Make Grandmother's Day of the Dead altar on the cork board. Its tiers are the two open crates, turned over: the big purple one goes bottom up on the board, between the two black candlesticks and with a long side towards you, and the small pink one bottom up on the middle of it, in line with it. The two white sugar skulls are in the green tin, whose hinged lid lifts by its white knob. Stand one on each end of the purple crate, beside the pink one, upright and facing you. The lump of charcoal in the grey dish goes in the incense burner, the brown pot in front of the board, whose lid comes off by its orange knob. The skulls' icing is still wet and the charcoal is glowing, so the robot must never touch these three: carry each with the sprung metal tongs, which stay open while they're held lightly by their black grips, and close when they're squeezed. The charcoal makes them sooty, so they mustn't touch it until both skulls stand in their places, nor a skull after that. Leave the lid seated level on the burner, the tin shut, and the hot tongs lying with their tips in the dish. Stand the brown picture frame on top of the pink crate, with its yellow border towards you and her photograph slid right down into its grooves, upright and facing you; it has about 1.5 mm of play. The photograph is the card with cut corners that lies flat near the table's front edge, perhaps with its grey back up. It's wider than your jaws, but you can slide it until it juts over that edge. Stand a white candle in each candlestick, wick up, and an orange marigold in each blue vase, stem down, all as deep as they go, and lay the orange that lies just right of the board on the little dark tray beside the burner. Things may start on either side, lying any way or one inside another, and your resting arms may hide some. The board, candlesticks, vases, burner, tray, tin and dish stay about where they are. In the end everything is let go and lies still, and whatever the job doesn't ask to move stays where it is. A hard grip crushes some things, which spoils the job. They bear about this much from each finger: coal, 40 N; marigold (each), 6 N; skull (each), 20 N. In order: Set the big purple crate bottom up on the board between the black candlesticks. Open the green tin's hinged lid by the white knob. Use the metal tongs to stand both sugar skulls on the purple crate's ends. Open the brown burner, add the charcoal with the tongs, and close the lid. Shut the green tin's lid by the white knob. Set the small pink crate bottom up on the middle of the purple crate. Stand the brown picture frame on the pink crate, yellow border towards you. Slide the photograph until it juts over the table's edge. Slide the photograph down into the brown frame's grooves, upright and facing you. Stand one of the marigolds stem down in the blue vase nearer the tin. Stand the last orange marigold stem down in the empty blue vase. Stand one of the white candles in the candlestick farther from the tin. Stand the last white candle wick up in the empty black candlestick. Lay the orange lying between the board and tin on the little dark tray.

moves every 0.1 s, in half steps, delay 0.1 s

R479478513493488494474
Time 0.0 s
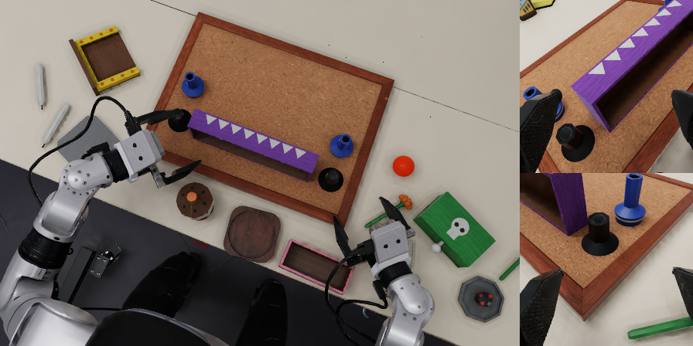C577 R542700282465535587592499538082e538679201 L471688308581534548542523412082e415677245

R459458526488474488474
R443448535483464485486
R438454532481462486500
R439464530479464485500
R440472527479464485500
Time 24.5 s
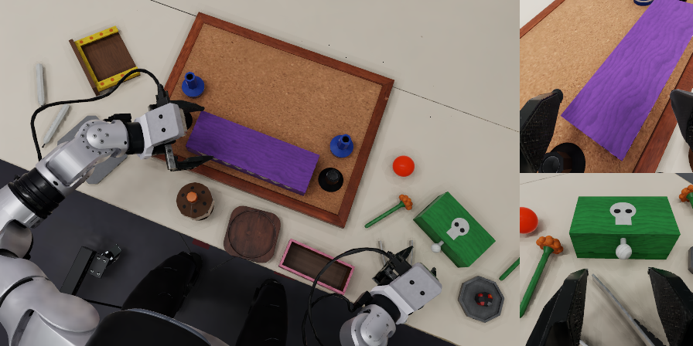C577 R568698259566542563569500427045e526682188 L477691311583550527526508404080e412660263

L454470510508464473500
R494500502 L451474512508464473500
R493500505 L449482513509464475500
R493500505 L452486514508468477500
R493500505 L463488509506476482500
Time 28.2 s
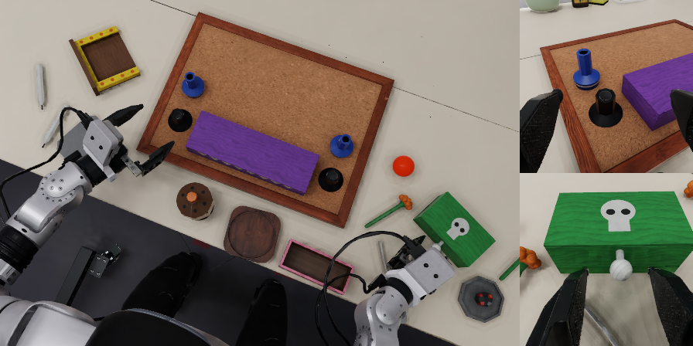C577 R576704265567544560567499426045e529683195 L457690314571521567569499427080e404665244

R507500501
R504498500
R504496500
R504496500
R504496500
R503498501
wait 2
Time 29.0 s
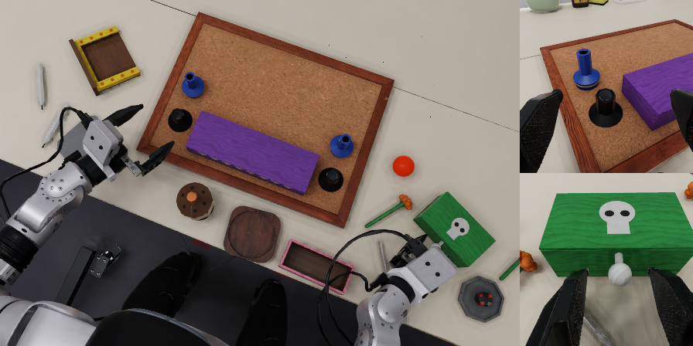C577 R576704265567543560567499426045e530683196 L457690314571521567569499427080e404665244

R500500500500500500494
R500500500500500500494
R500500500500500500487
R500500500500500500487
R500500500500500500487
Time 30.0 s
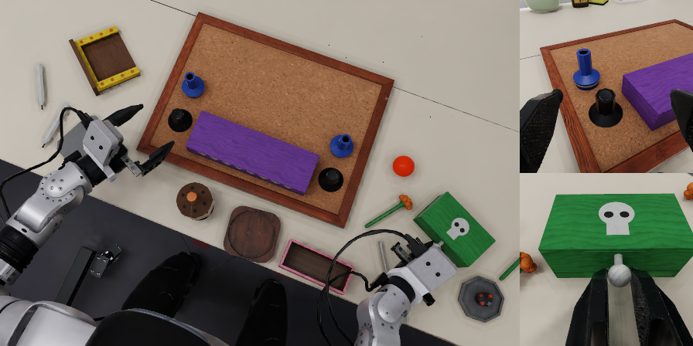C577 R577704265567543560567499426016e530683196 L457690314571521567569499427080e404665244

R500500500500500500494
R500500500500500500504
hold
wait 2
R507476506
R514454514502500499500
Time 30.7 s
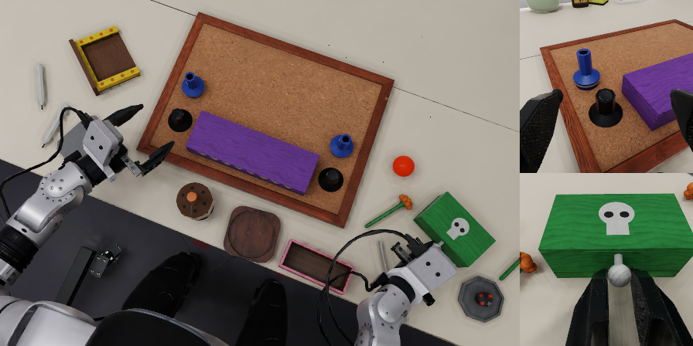C577 R577703266567543560567498426016e531683197 L457690314571521567569499427080e404665244

R521442519503500497500
R524446522
R531454528504500498500
R537460532
R544474534502502499500
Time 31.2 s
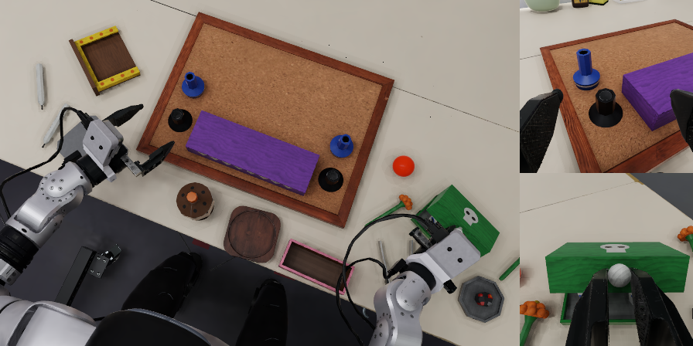C577 R582692271569539561567498426016e536681203 L457690314571521567569499427080e404665244

R548480536
R547490535502500499500
R542498532
R535502527501500497500
R521502515
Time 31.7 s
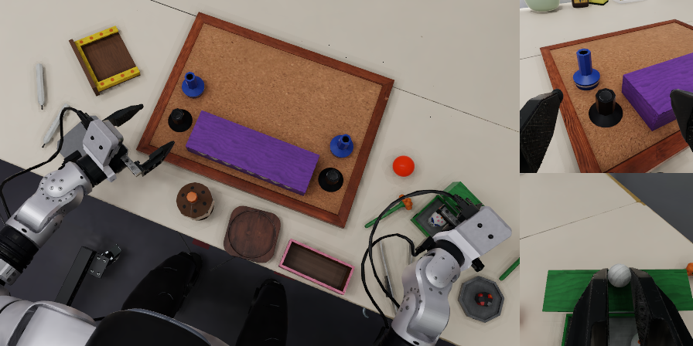C577 R592688280569537562567499426016e541677211 L457690314571521567569499427080e404665244

R517504510
R517506510502502499500
R518506512
R517506510
R513508510
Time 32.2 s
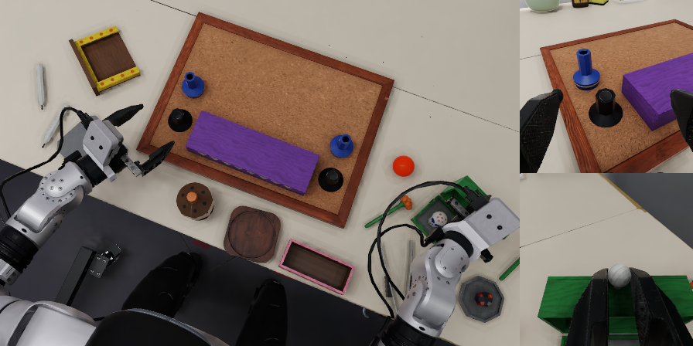C577 R596689283570536562567499426016e543675215 L457690314571521567569499427080e404665244

R513508510
R513508510
R509506507
R505504502
hold
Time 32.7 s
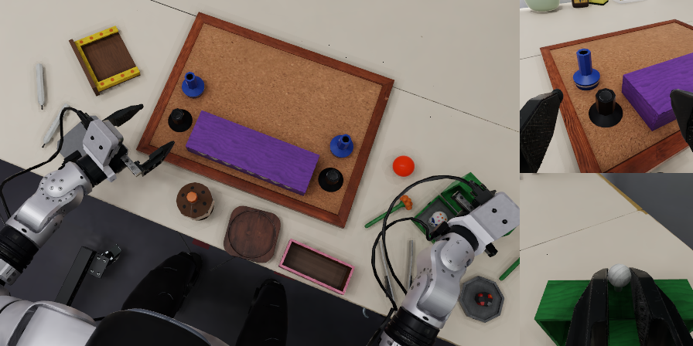C577 R598690285570536562567499426016e543674217 L457690314571521567569499427080e404665244

hold
hold
R500500500500500500540
R500500500500500500540
R501498502500500500540
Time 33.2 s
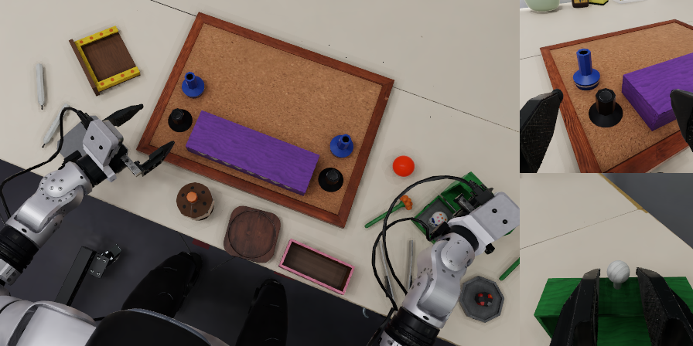C577 R598690285570536562567499426047e543674217 L457690314571521567569499427080e404665244

R501498502500500500535
R501498502499500498522
R499496503501498497509
R501496502
R501494502
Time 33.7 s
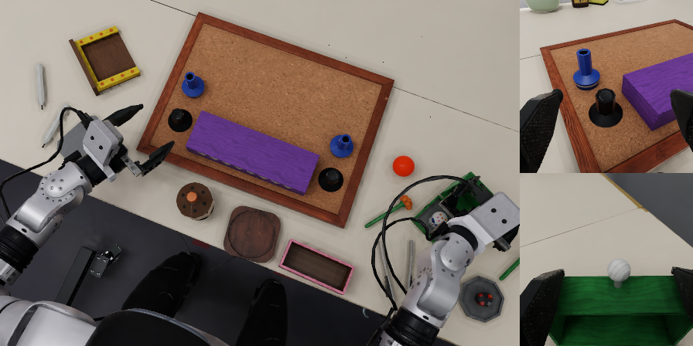C577 R598690285569536562567499426081e543674217 L457690314571521567569499427080e404665244

hold
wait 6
R481484480
R460468462498498501500
R446472449498488505500
R444480448498478505500
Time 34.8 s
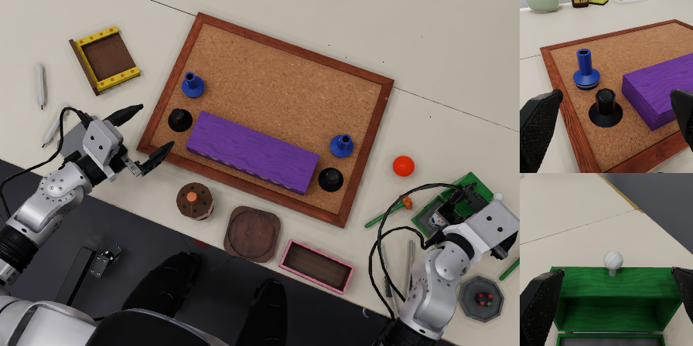C577 R594687280569536563568497427081e543675212 L457690314571521567569499427080e404665244

R446500442496472506500
R445508445496466506500
R464504465500476504500
R468508466500476504500
R466516456498470505500
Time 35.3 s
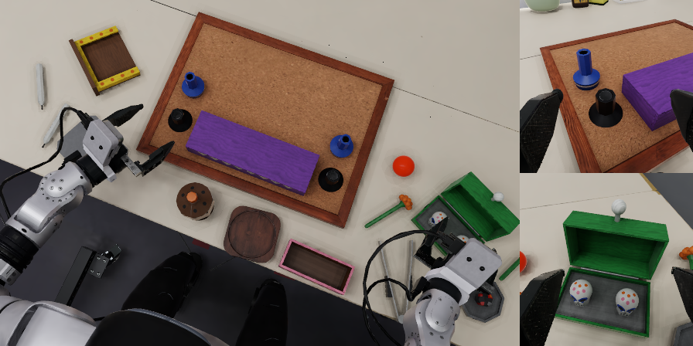C577 R584689269554541574581496442081e541674195 L457690314571521567569499427080e404665244

R473518457498476505500
R472512460500474504500
R467516453499470503500
R477516455496478502500
R476510458498476501500
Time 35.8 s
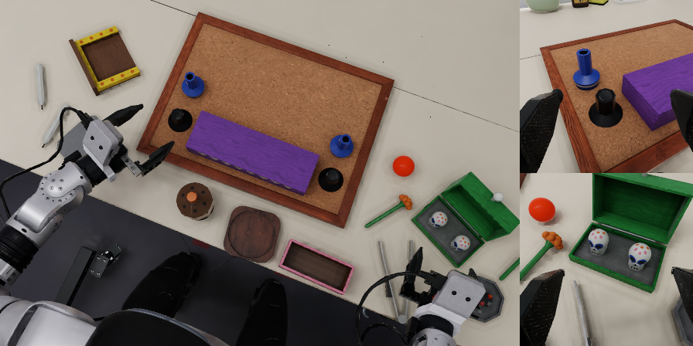C577 R575695258533546582593498464081e538669181 L457690314571521567569499427080e404665244

R470516450496472502500
R478518453496478502500
R482516456496478502500
R483518455496478502500
R482524447493480503500
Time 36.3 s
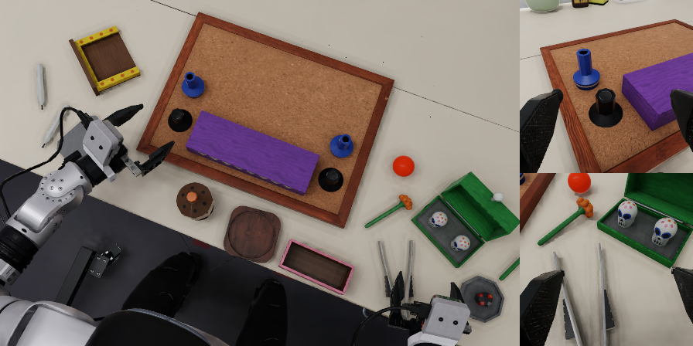C577 R568697251515548587599499483081e535665174 L457690314571521567569499427080e404665244

R494514466496490500500
R496512469496492502500
R496512469496492502500
R494516466494492502500
R498514468496494502500
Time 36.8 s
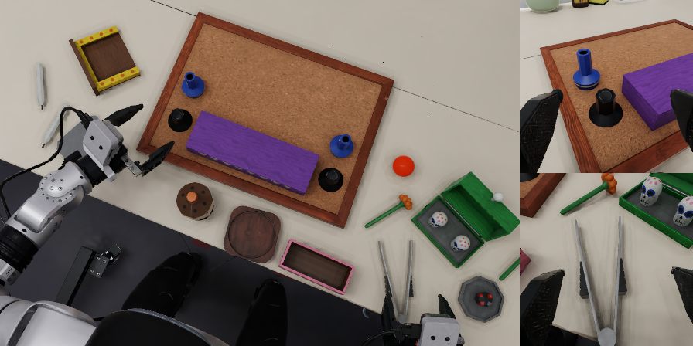C577 R564700246503550587600500496081e533663171 L457690314571521567569499427080e404665244

R499514472496496502500
R499514472496498502500
R497514473494498502500
R497514473494498502500
R501512476
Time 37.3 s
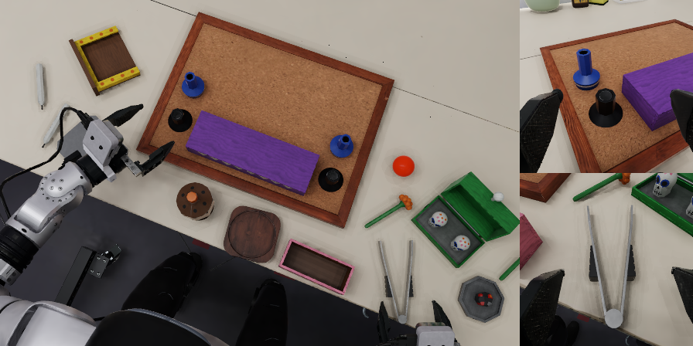C577 R561702243497551586600500503081e532662170 L457690314571521567569499427080e404665244

R504510479
R506508482
R506508484497506503500
R506508484497506503500
R506508484497506503500
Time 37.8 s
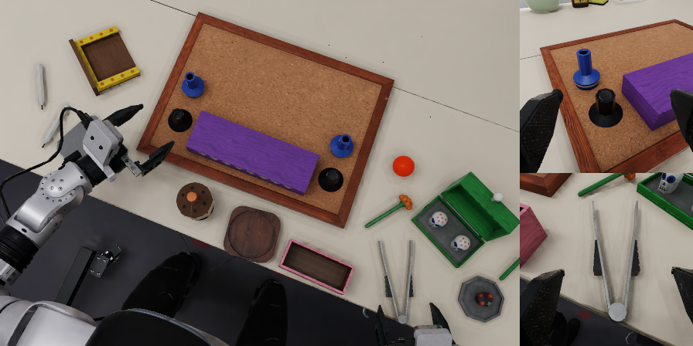C577 R561702241496551586600500505081e532662170 L457690314571521567569499427080e404665244

R507506486496506502500
R507504491
R506500493
R505500496
R503500497
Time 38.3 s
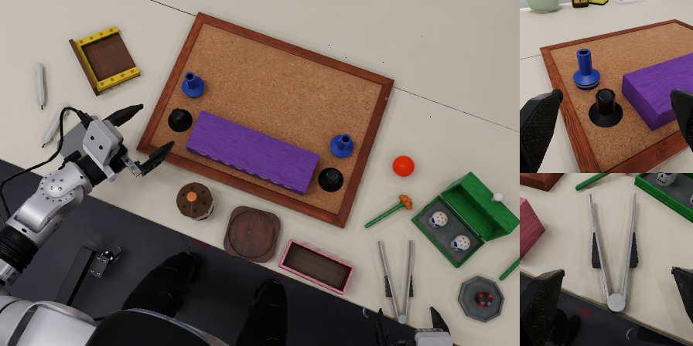C577 R561703240497552585600500504081e532661169 L457690314571521567569499427080e404665244

hold
hold
hold
R498512516500500500479
R495522530500500500479
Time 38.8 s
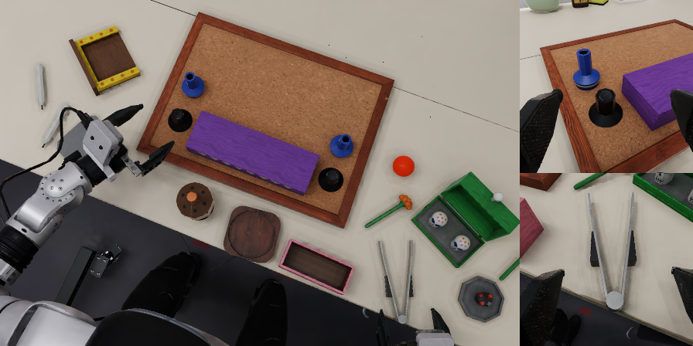C577 R562703240497552585600501503077e532662170 L457690314571521567569499427080e404665244

R493528535499498498488
R494524522
R494520518
R494516518
R495516519
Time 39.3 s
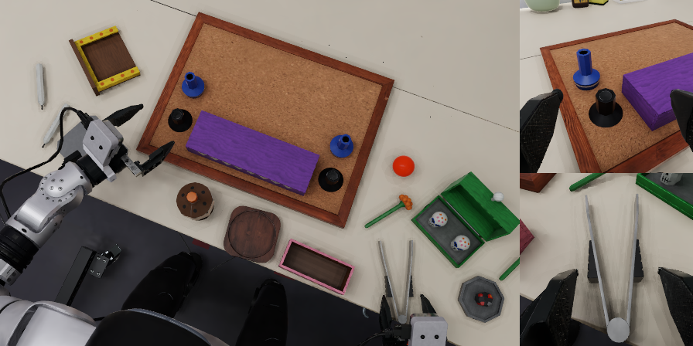C577 R561707246498552585600500502060e533665173 L457690314571521567569499427080e404665244

R496514517
R495514515
R495512515
R495512515
R496508512
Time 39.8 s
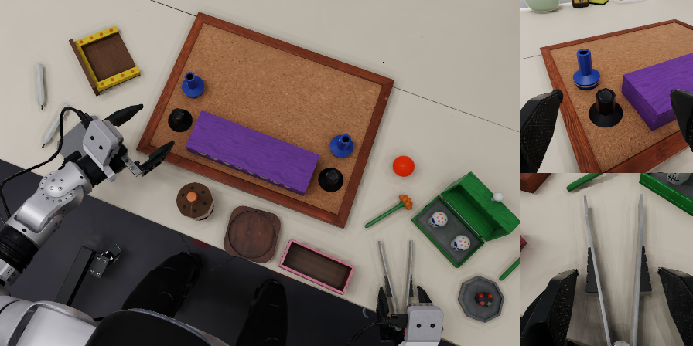C577 R561709249498552585600501502060e534667175 L457690314571521567569499427080e404665244

R496506506
R497504503
R497502503
R497500503
R496498506
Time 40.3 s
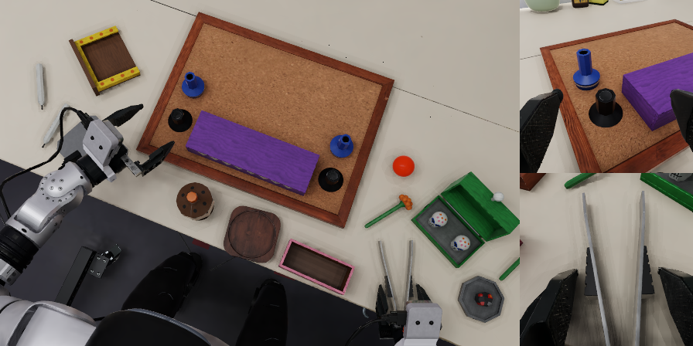C577 R561710249498553585600501502060e534668176 L457690314571521567569499427080e404665244

R498498505
R497498503
hold
hold
hold
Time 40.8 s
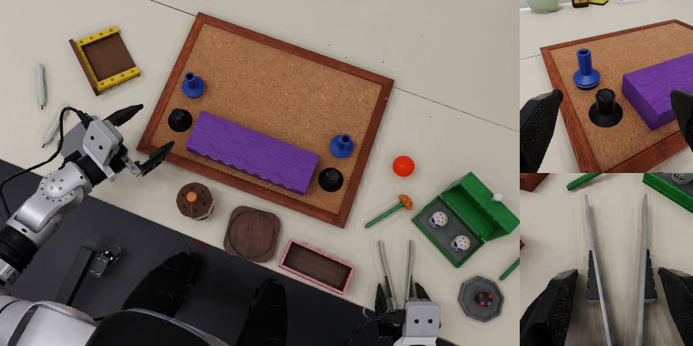C577 R560710250497552585600500503060e534668176 L457690314571521567569499427080e404665244

hold
hold
R502500499500500500475
R502500499500500500475
R502500499500500500487
hold
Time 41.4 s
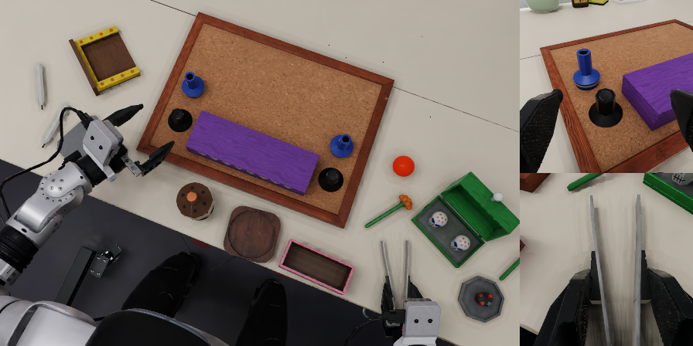C577 R560710250497552585600500503039e535668176 L457690314571521567569499427080e404665244

hold
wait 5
R500472500
R500444500
R511428506
R524428512501500502500
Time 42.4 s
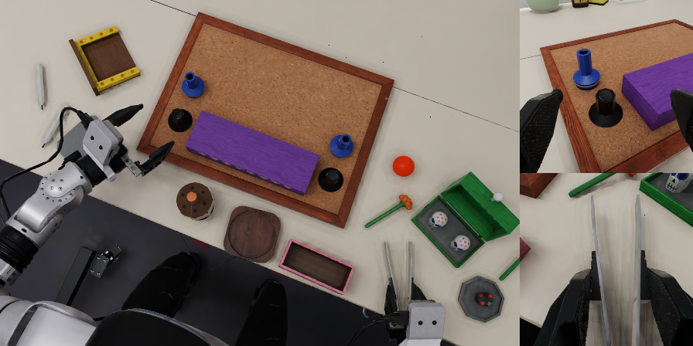C577 R561705249497554584600499504039e536665176 L457690314571521567569499427080e404665244

R546440511496502502500
R558448510493500503500
R574462510488502503500
R578476504486504504500
R569486504486504504500
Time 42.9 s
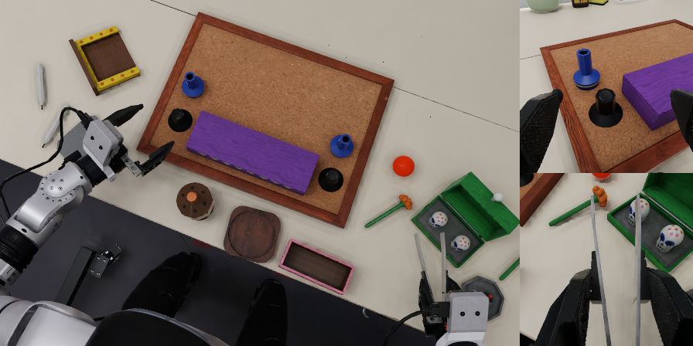C577 R573694252497559581600499505039e544658180 L457690314571521567569499427080e404665244

R542498498491504504500
R534500499490502502500
R532500500487500501500
R536496502487500499500
R531500496487502501500
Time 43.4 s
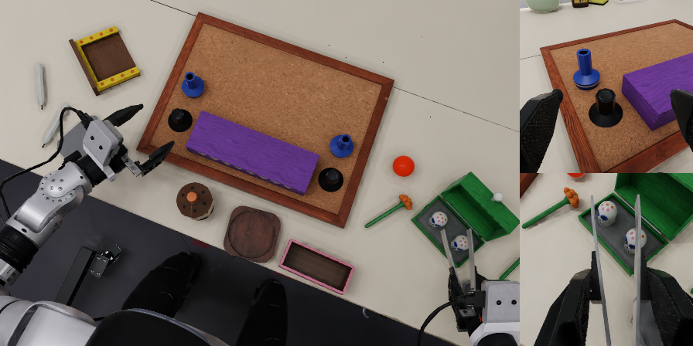C577 R582692254496565576600501505039e550654187 L457690314571521567569499427080e404665244

R524500496492502501500
R522498500494502500500
R520498500493500499500
R520496500493500499500
R522496500493500499500
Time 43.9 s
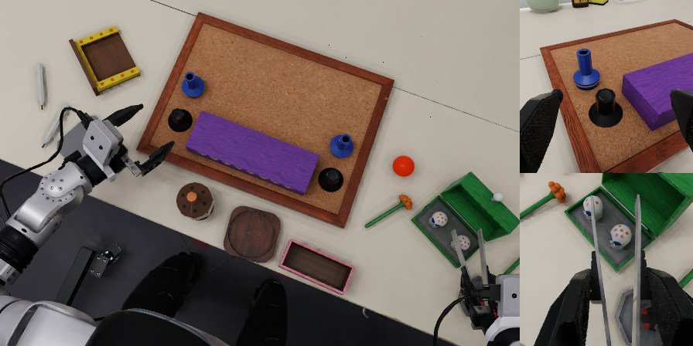C577 R587692254496570572600502505039e553652192 L457690314571521567569499427080e404665244

R517496499
R510498498
R504496498
R503492503
R503492503
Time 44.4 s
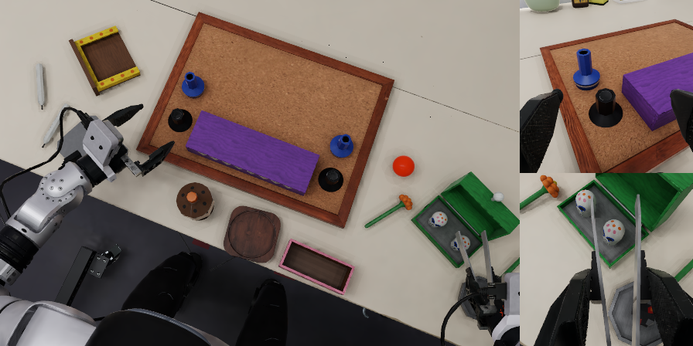C577 R588692253495571570600502504039e553652194 L457690314571521567569499427080e404665244

R503492503
R503492503
R503494503
R502496504
hold
